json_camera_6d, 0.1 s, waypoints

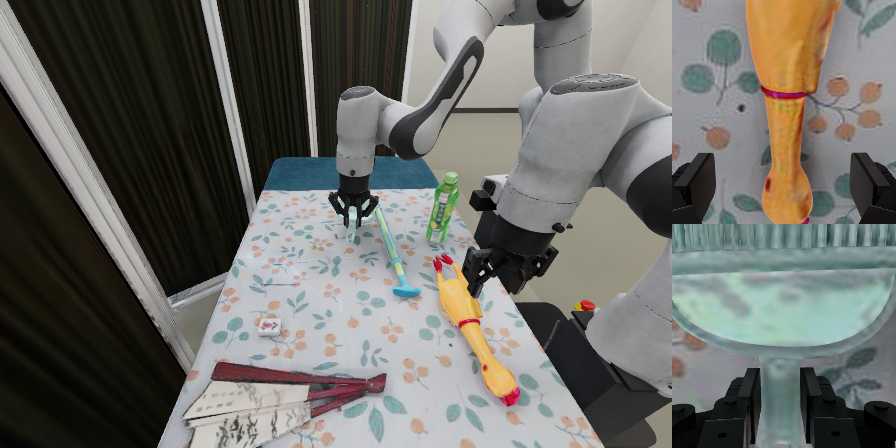R 45 -8 777, 0 80 60, 99 10 -14, 20. L 279 113 497, 1 81 59, 99 -7 8, 66. Camera 550, 0 -81 -59
{"right": {"position": [0.045, -0.008, 0.777], "rotation": [0.169, -0.587, 0.791, 0.986, 0.101, -0.135], "gripper": 0.020}, "left": {"position": [0.279, 0.113, 0.497], "rotation": [-0.109, -0.584, 0.804, 0.994, -0.069, 0.085], "gripper": 0.066}}

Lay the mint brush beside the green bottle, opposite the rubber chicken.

{"right": {"position": [0.087, -0.031, 0.813], "rotation": [0.332, -0.557, 0.761, 0.943, 0.193, -0.271], "gripper": 0.000}, "left": {"position": [0.278, 0.113, 0.498], "rotation": [-0.107, -0.584, 0.804, 0.994, -0.067, 0.083], "gripper": 0.066}}
